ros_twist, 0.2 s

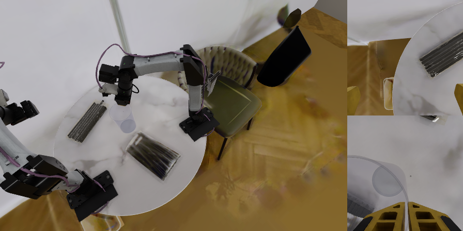R 226 -9 164, 18 26 -95, 80 -60 -2, 2. L 274 355 300, 45 1 -89, 2 -100 -1, 94. Camera -321 77 877, 41 -30 -86, -58 -81 0

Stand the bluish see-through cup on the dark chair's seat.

right_twist: {linear: {x: 0.001, y: -0.002, z: 0.107}, angular: {x: -0.05, y: 0.00, z: 0.00}}
right_gripper: {position: 0.000}
left_twist: {linear: {x: 0.000, y: 0.000, z: 0.000}, angular: {x: 0.00, y: 0.00, z: 0.00}}
left_gripper: {position: 0.094}
